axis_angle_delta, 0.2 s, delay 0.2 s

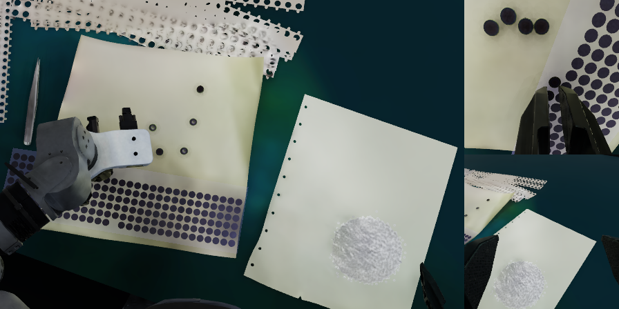R 166 -275 175, 88 40 -26, 40 -92 -6, 82. L 264 177 14, 1 -10 -100, -97 -25 2, 8. Camera 103 -18 960, 21 2 -98, 8 -100 0

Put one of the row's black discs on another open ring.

right position: 0.0 0.0 0.0
left position: 2.4 -3.1 1.7; rotation: -0.12 -0.14 0.98 6.8; gripper: 0.0
